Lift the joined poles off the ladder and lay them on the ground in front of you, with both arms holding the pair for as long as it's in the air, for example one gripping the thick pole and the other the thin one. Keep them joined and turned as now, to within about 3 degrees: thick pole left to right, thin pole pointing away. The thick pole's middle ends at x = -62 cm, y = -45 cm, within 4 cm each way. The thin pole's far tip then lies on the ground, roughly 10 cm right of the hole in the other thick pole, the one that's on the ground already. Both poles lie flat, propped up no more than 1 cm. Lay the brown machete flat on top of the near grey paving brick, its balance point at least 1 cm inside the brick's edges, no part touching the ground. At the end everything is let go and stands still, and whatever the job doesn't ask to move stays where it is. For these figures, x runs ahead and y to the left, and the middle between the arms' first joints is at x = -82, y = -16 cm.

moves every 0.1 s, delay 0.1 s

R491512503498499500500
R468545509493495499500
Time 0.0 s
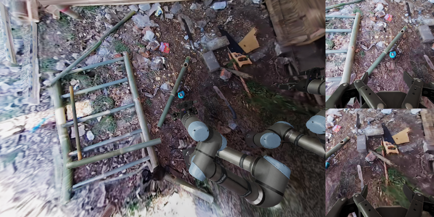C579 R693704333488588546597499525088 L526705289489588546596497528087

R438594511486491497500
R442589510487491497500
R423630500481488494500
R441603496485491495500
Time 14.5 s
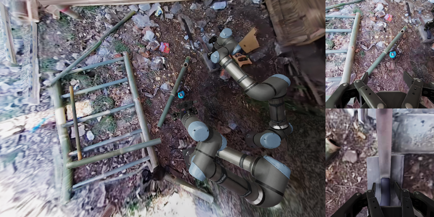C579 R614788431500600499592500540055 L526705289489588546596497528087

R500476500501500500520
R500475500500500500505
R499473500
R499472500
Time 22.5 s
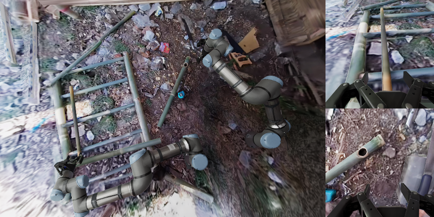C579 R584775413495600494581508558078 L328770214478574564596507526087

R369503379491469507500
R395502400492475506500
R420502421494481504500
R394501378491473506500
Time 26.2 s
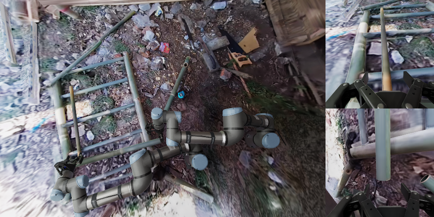C579 R494773243507586450478550583078 L328770214478574564596507526087

R494506494 L498509509501500499477
R491508492 L498513513501500499477
R489510490 L498515516
R490509491 L498513514500500499492
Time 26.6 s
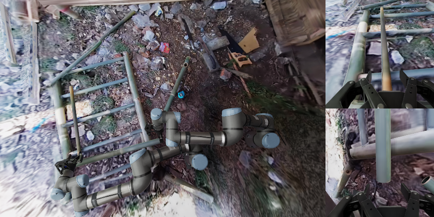C579 R493775242507586450478550583078 L327772216478573564596506526064

R491511490 L498515515
R492512490 L497515515
R493513489 L497517516
R492514489 L497518517
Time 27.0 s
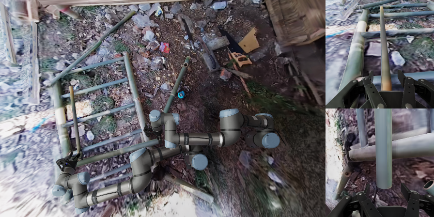C579 R491777240507586450478550583078 L327775219479574564596505526064

R492515489 L497518517501500499500
R494516489 L496519517
R495517489 L496519517
R497517489 L495518518
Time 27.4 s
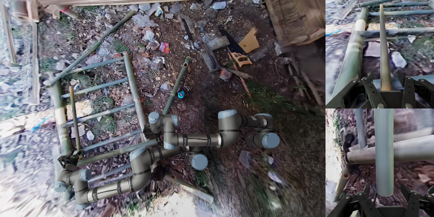C579 R489780237507586450478550583078 L326779223479574564596505526064

R498514491501500499460 L496513514500500500460
R499510494501500499460 L497509510500500500460
R500506497501500500460 L498505506500500500460
R500503499 L499502503
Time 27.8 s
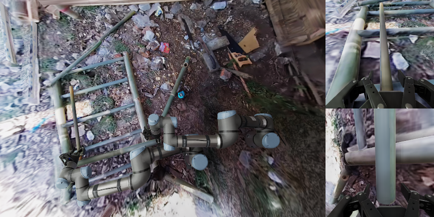C579 R489784235507586450478550584075 L325783226479573565596504526057

R500501500500500500460 L500501501500500500460
R500500500500500500460 L500500501500500500465
R500498500500500500460 L500500501500500500471
R500498500500500500460 L500500501500500500471
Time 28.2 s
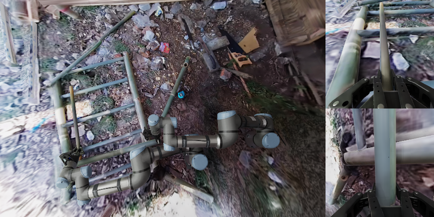C579 R489785234508586450478550584048 L325783227479573565596504526029

R500499500500500500460 L500500501500500500471
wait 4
R502495503 L503495503
R504491506 L506491506
R507487509 L508487509
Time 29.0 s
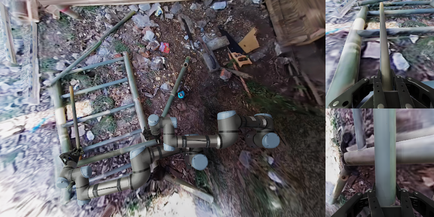C579 R489784234508586450478550584048 L325783227479573565596504526029

R508484513 L508483512
R508482516 L507481514
R508482518 L507480516
R508482519 L507480517
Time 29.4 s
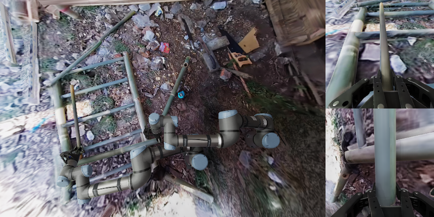C579 R491782237508586450478550584048 L327781230480574565596504526029

R508482520 L507481518
R507483519 L506481517
R507484520 L506483517
R506485521 L505484517
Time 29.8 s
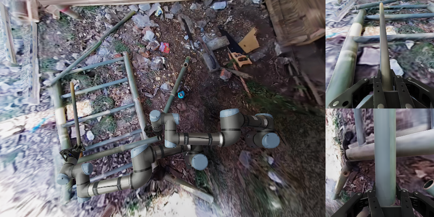C579 R492778241508586450478550584048 L329778234480574565596504526029

R505486521 L505484517
R505487520 L504485516
R504488519 L504486515
R504489518 L503487514
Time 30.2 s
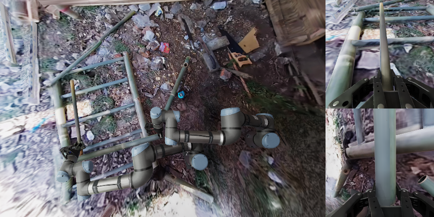C579 R494776245508586450478550584048 L330775238480574565596504526029

R503490516 L503488513
R503491515 L503489511
R503492513 L502490509
R502493511 L502491508
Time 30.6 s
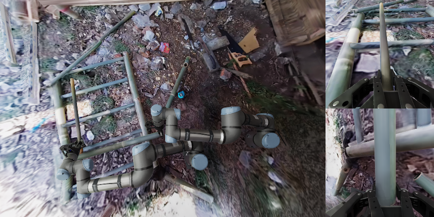C579 R494774249508586450478550584048 L331774242480574565596504526029

R502494511 L501491507
R502495510 L501491507
R502496510 L501492507
R502497509 L501492506
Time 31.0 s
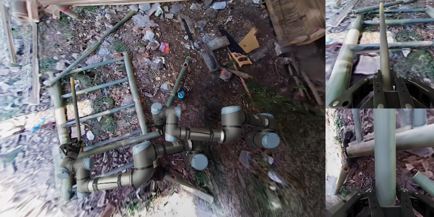C579 R495772251508586450478550584048 L331773244480574565596504526029

R501498508 L500492506
R501498508 L500492505
R501498507 L500493504
R501498506 L500493504
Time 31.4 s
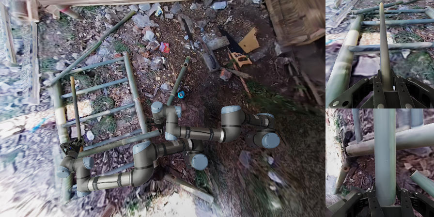C579 R495772253508586450478550584048 L332772245480574565596504526029

R501498506 L500493503
R501498506 L500493503
R501499506 L500493503
R501499506 L500493503
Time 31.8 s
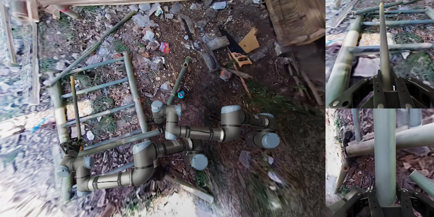C579 R495771254508586450478550584048 L332772246480574565596504526029

R501499506 L500493503
R501499505 L500493503
R501499505 L500493502
R501499505 L500493502
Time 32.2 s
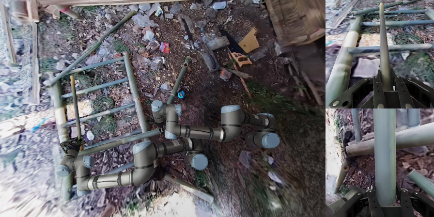C579 R495771255508586450478550584048 L332771247480574565596504526029

R501499505 L500493502
R501499505 L500494502
R501499505 L500494502
R501499504 L500494501
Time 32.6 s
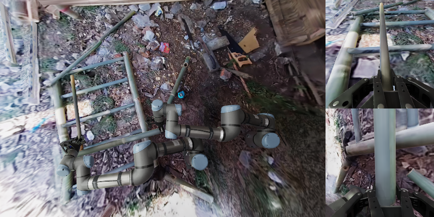C579 R495771256508586450478550584048 L332771248480574565596504526029

R501500503 L500494500
R501500502 L500495500
L500495499
L500496499
